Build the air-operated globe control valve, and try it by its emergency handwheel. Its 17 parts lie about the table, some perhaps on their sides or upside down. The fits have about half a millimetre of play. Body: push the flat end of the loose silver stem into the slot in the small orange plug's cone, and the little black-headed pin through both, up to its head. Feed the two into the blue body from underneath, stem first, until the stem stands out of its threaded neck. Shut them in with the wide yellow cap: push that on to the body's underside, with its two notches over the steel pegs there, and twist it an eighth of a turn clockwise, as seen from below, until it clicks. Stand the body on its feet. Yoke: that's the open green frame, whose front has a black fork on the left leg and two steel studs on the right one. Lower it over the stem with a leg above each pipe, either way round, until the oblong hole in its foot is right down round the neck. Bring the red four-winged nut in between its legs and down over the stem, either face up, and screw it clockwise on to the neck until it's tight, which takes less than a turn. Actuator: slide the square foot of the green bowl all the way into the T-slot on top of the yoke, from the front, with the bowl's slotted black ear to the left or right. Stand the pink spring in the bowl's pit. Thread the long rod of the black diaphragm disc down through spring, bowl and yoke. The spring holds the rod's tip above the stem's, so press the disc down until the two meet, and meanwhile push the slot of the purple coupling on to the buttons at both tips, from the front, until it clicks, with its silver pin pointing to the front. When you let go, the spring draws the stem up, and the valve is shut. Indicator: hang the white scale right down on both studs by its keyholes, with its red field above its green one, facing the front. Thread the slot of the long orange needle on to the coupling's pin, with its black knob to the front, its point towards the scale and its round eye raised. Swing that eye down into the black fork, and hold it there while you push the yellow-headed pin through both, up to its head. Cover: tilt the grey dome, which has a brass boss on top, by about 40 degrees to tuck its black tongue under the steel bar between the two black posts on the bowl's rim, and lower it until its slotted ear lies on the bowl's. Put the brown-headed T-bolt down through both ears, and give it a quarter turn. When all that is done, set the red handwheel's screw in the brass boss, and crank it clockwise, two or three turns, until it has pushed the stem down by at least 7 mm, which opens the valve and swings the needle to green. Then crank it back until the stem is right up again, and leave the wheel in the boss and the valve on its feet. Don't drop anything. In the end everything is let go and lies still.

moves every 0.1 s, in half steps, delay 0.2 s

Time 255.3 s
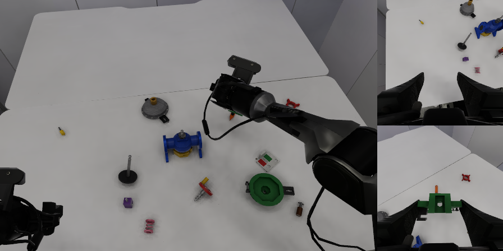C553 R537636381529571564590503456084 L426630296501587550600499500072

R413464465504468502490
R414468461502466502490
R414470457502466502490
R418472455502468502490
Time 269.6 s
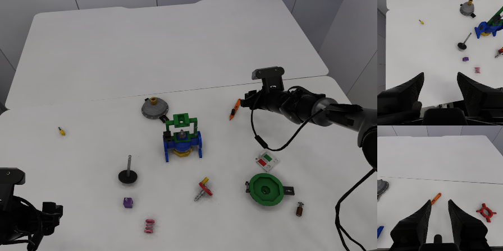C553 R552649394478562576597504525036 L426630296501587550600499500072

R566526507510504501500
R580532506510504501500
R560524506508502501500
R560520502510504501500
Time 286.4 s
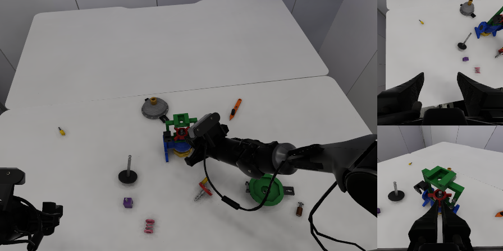C553 R500649355438551560569500572004 L426630296501587550600499500072

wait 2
R498502500
R498504500
R498506500
R498506500
R498504500
R498504500
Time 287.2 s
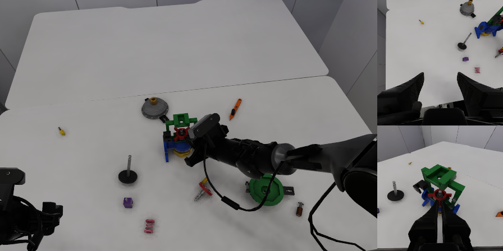C553 R500650355438551560570500572004 L426630296501587550600499500072

R498506500
R498506500
hold
hold
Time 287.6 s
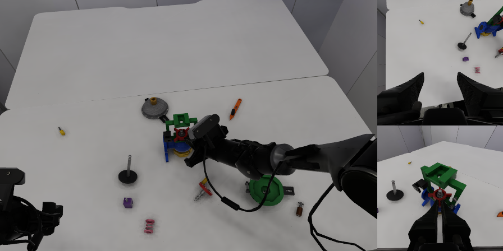C553 R499651355438551560570500572004 L426630296501587550600499500072

hold
hold
R500500500
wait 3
R498500498500512500496
R498500498500524500496
R498500498500532500496
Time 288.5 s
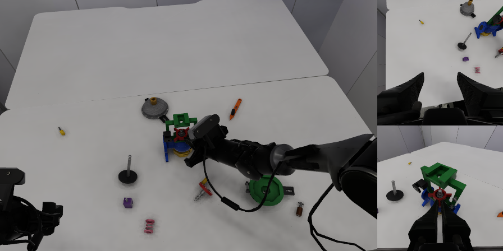C553 R500651355438550560570500571004 L426630296501587550600499500072

R498500498498534500496
R496500498500534500496
R496500498500534500496
R496500498500536500496
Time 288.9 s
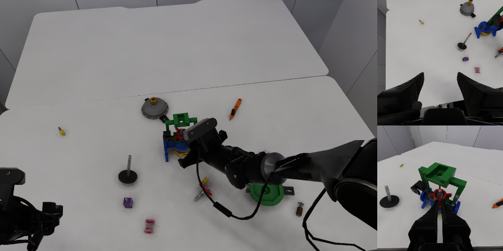C553 R499651354451551571582500557004 L426630296501587550600499500072

R496500498500536500496
R496500498498536500496
R496500498498536500496
R496500500500534500496
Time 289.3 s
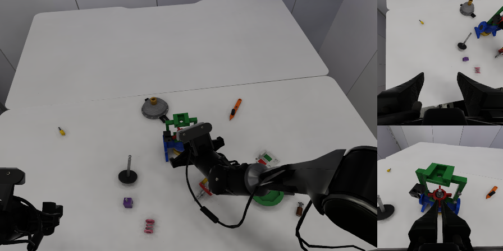C553 R498651354464550579591500542004 L426630296501587550600499500072

R496500500500534500496
R494498499500534500496
R494498499500536500496
R496498498500524500496
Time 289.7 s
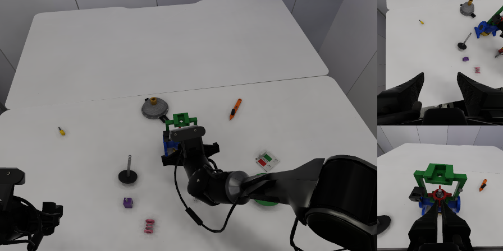C553 R497651354480550584597500523004 L426630296501587550600499500072

R500498498500512500496
hold
hold
hold
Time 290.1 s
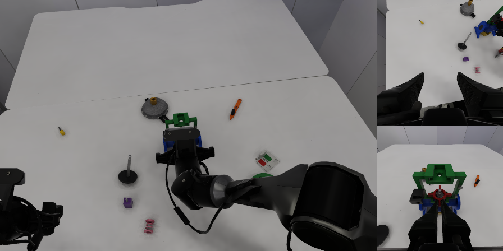C553 R496651354490550586599500511004 L426630296501587550600499500072

R498498500500502500514 L506494519499490488500
R500498500500502500510 L514488538497480476500
R500498500500500500506 L520480554495472467500
R496496500 L528480559494470463500
R496496502508484503500 L532484560490468461500
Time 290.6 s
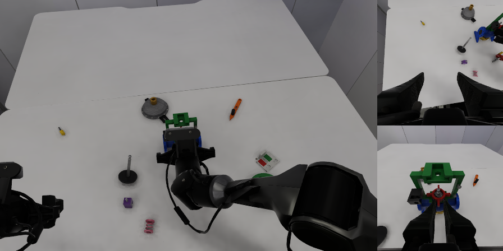C553 R497651354492551586600499509014 L427628301504587550599491508072

R496496500515472506500 L534488560488468461500
R492496497519462508500 L534492560488470461500
R492494499521458510500 L536492558488470461500
R492494499521458510500 L540496558486470462500
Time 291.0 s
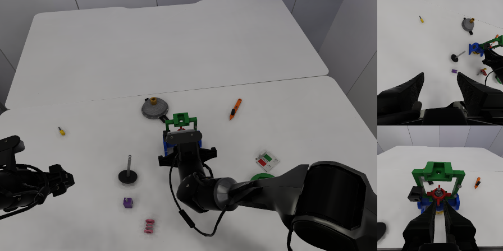C553 R497652353485546588598499518014 L431627310512588546594475524072

R494494499521458510500 L542498559484470462500
R496490500521458510500 L542500559482470462500
R496488500523458512500 L544502559482470464500
R496490498515472510500 L546506559480470464500
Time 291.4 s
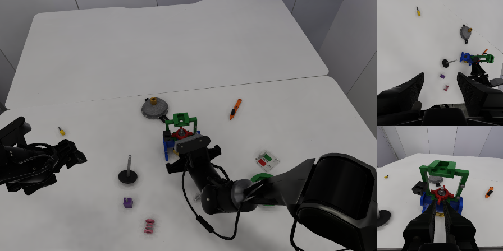C553 R497652353460534585591499542014 L437627321523588542579458545072

R498496498508486505500 L548508557480470464500
R500500498 L551510556477470465500
R502502498 L553512554475472465500
R504504498 L555516552475472467500
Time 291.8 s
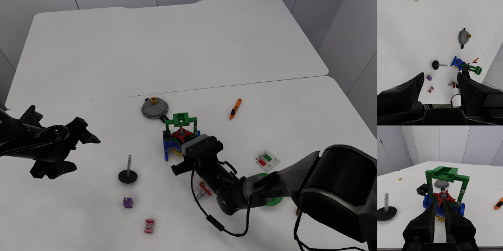C553 R496650354450526582585500552014 L442628330531587538564451560072

R504504498 L555518550473472467500
R504502498 L557522548473472469500
L558524546471472469500
L560528544471472471500
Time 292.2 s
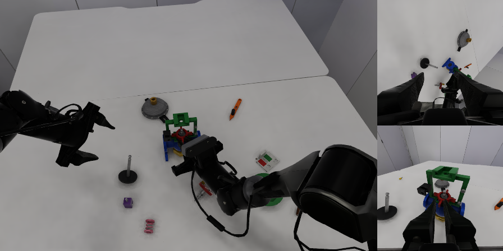C553 R496651353449527582585499553014 L451632340541586532541452577072

L560530542469474471500
L562534539469474471500
L563536535467474472500
L563540531464474474500
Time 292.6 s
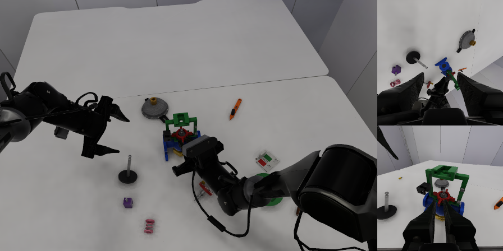C553 R496651353449527582585499553014 L460638348549584525521461590072

L563544529464474474500
L560544522466476476500
L552538518470480481500
L545530513474484483500
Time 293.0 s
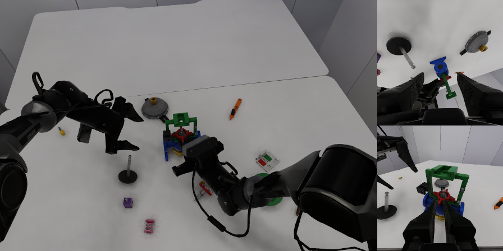C553 R497651353449527582585499553014 L469646354556581518502477597072

L531516507483492488500
L528512503487494491500
L526510503487494491500
L526510503487494491500
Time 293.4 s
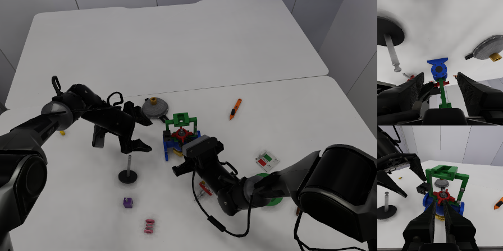C553 R497651353449527582585499553014 L473651356559579514494487599072

L524510501487494493500
L524510499489496493500
L522508498489496493500
L522508498491496493500
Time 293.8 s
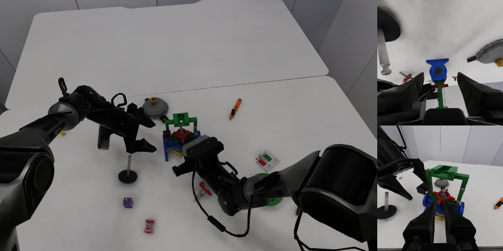C553 R497651353449527582585499553014 L475654357561578512489493599072

L520506500491496493500
L518502500493498493500
L514498499494500495500
L511496495
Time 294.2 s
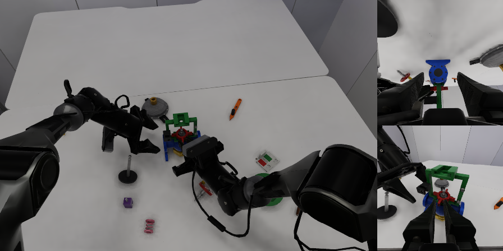C553 R497651353449527582585499553014 L477656357562578511486498599072

L511494495
L511494495
L511496495
L509496495
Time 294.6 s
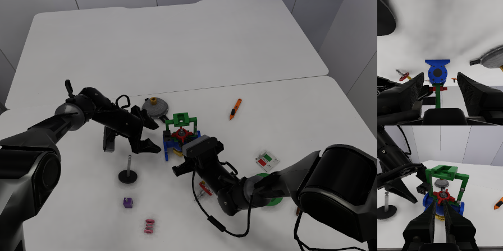C553 R497651353449527582585499553014 L478656357562577510485499599072

L504498496
hold
hold
hold
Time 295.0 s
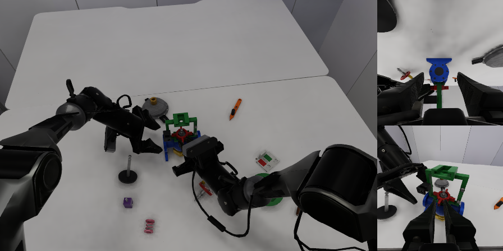C553 R497651353449527582585499553014 L479656357563577509486500599072

L508508501
L516516502
L520520502
L517520506502500498500
L513516507
L511514509
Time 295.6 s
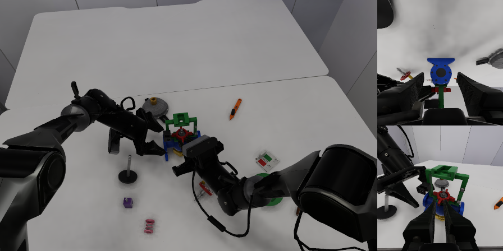C553 R497651353449527582585499553014 L482658356564576507487502599072

L511514507
L511514507
L509512507
L503508506
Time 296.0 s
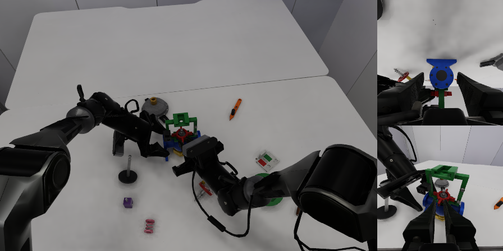C553 R497651353449527582585499553014 L484660356565576507486503599072

L499504506
L497502506
L497502508
L497502506
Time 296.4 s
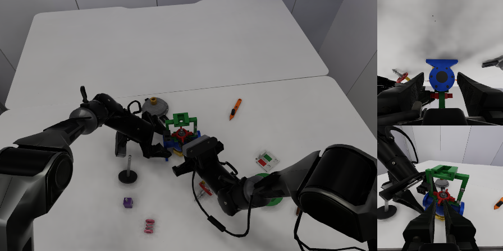C553 R497651353449527582585499553014 L485661356565576507486502599072

L497502506
L498502504
hold
hold
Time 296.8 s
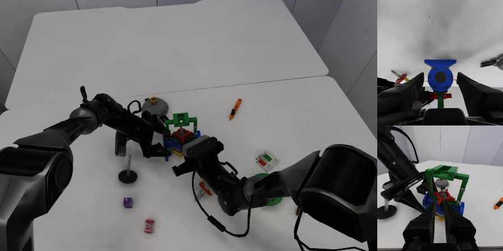C553 R497651353449527582585499553014 L485661357564576508486501599072

hold
L500500500500500500460
L500500500500500500460
L500500500500500500460
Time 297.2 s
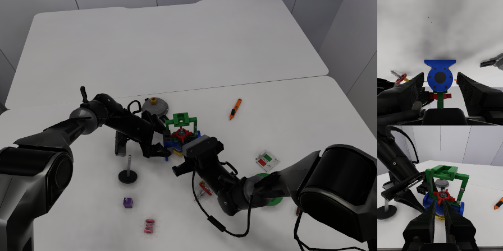C553 R497651353449527582585499553014 L485661357564576508486500599065

L500500500500500500460
L500500500500500500460
L500500500500500500460
hold
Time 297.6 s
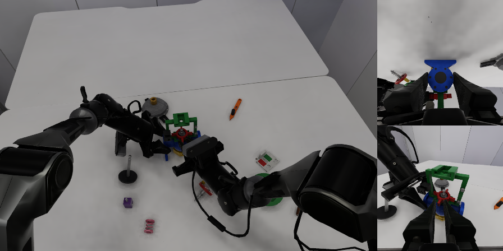C553 R497651353449527582585499553014 L485661357564576508487500599052

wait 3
R494500499
R488500499500504502500
R482500498500510502500
R480502498500514502500
R480506496500516500500
R480508496498516498500
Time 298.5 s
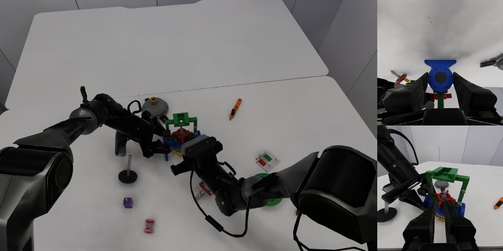C553 R495650353451526583586501550014 L485661357564576508486500599052

R480508500498516498500
R480508502498516498500
R482512502498514498500
R482514502498510498500
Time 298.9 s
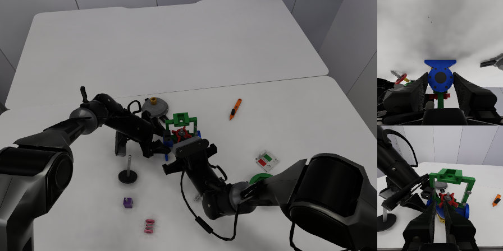C553 R493650353459525588591501542014 L485661357564576508486500599052

R486512501498506498500
R490512497
R490514495
R490514495
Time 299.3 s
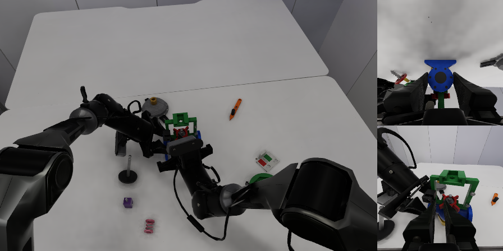C553 R491649355464525590593501537014 L485661357564576508486500599052

R490514495
R490514495
R493514493
R500500500500500500500
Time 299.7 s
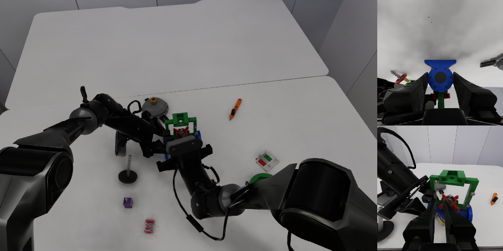C553 R491649355465525590593501536014 L485661357564576508486500599052

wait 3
R505500492
R509498487
R521506472498492496500
R532516461497484494500
R527510471498486496500
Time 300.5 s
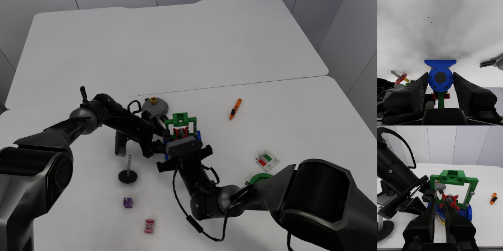C553 R491650354465525590593500536014 L485661357564576508486501599052

R529492491502478500500
R533478509504474504500
R535476516504476504500
R529478515504482504500
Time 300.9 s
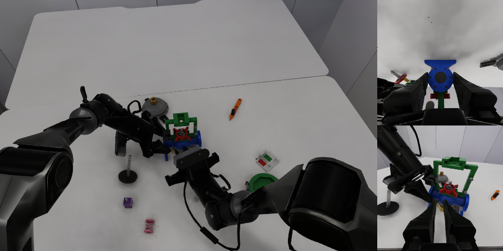C553 R496654348454530584587496549014 L485661357564576508486501599052

R523480514504488504500
R521480514504492504500
R523482514502494504500
R521482514502494504500
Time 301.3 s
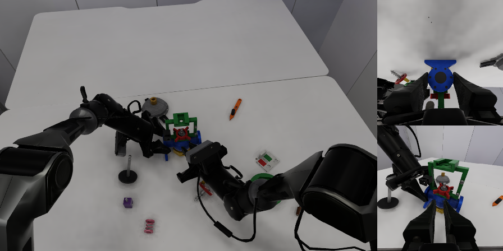C553 R499653350447529580583496556014 L485661357564576508486500599052

R512484515502496504500
R504484517
R503486512
R503486510
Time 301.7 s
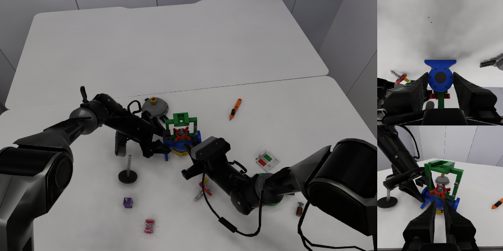C553 R501653352444529577580497560014 L485661357564576508486500599052

R505486509
R507488509
R507488509
R505488509
R505488507
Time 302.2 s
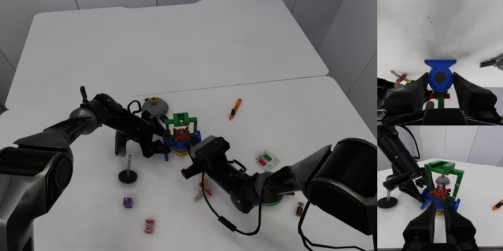C553 R500652352444529577580497560014 L485661357564576508486500599052

R502488504
R502492502
R500496502
hold
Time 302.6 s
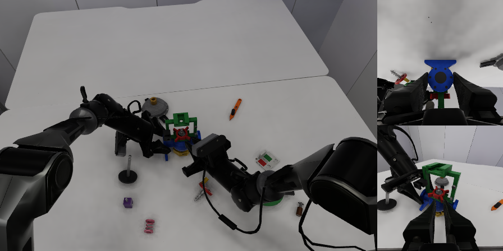C553 R501651353444528578581498559014 L485661357564576508486500599052

hold
R498498504500502502500
R493498509
R491498513500500504500
R492502515
R493504511
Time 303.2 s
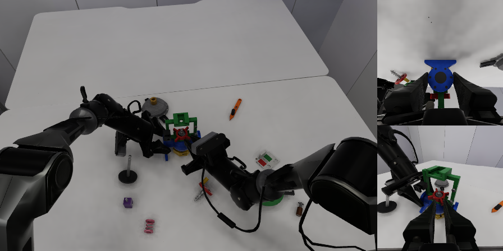C553 R500650354444527578581499559014 L485661357564576509486500599052

R491504505
R492504501
R492506499
R490506497
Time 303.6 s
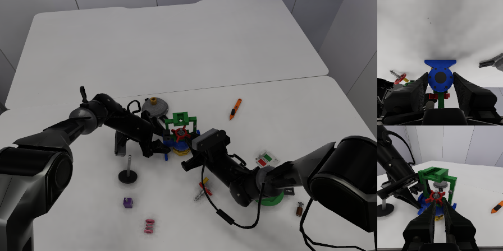C553 R501650356444527579582500558014 L484661357564576509486500599052

R492504497
R492504497
R494504497
R494504495 L502500496
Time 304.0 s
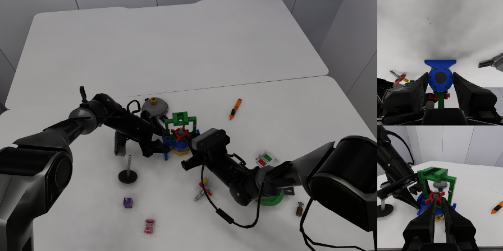C553 R500650357444527579582500558014 L484661358564576509485500599052

R494504495 L502500496
R494504495 L502500496
R494504495 L502500496
R494504495 L502500496
R494504495 L502500496
R494504495 L502500496
R494504495
R496504496
R496504496
R491504493
R485504488
R485504488
R482504484500500500500
R478506482500502500500
R478506482
R474506479500504498500
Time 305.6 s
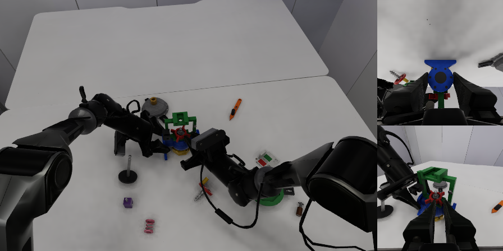C553 R500650357446526580583501556014 L484661358564576509486500599052

R470506477500508496500
R470506479500506496500 L504500498
R468506477500506496500 L504502498
R464506476500506498500 L506502499
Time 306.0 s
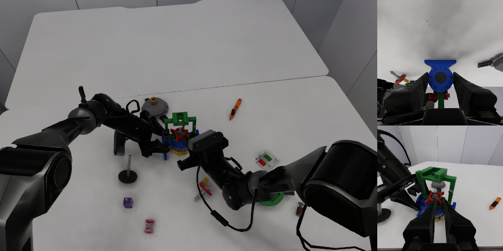C553 R500650356453526584587501549014 L484661358564576510486500599052

R464508474 L506502499
R461506474500502496500 L506500499
R457508473498502496500 L506500497
R457508473 L508500497
